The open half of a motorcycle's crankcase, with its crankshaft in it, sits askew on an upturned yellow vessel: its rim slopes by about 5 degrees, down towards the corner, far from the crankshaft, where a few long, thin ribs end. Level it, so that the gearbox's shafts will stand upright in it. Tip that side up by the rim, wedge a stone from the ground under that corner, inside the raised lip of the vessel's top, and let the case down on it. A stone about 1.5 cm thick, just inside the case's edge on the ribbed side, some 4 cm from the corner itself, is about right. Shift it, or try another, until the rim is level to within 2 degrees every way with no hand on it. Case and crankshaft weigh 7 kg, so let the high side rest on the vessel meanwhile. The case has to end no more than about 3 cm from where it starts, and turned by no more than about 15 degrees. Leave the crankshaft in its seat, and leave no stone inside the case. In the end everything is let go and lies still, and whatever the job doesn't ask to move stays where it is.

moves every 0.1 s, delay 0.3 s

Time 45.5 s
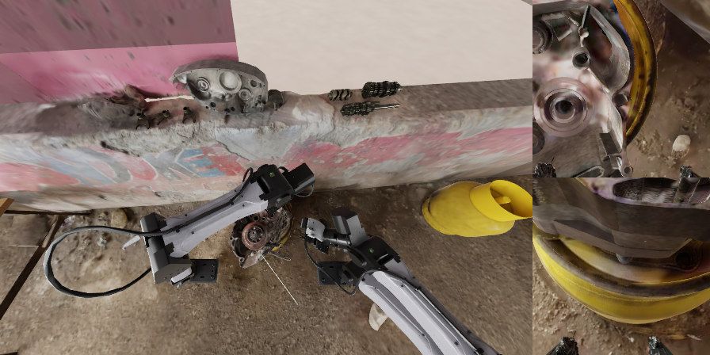C564 R534661270436574520531501595031 L511641297504597522577483561051

hold
hold
hold
hold
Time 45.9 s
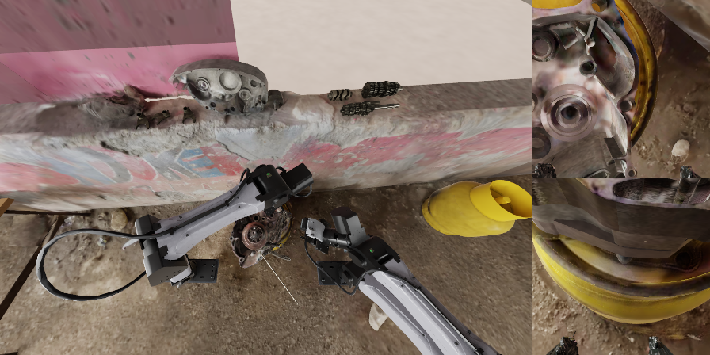C564 R534661270436574520531501595031 L509639297503597524577482561051

hold
hold
hold
hold
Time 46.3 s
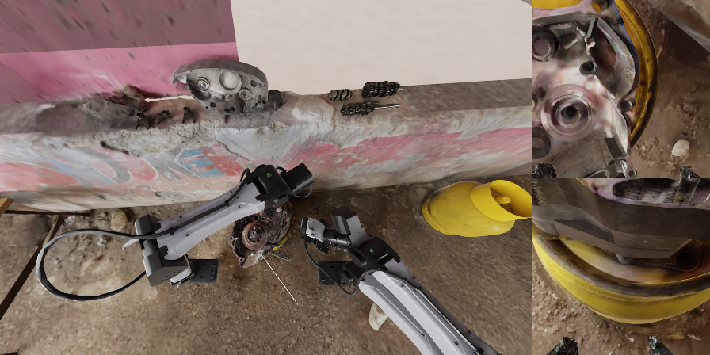C564 R534661270436574520531501595031 L509639297503597524577482561051

hold
hold
hold
hold
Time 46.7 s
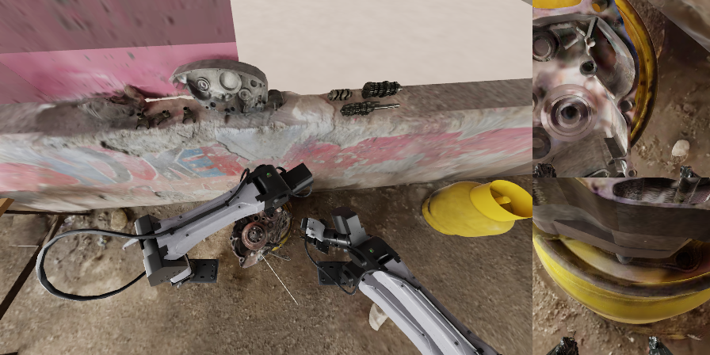C564 R534661270436574520531501595031 L509639297503597524577482561051

hold
hold
hold
hold
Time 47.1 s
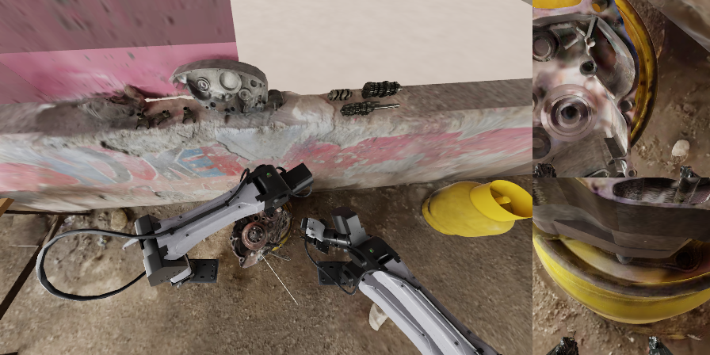C564 R534661270436574520531501595031 L509639297503597524577482561051

done
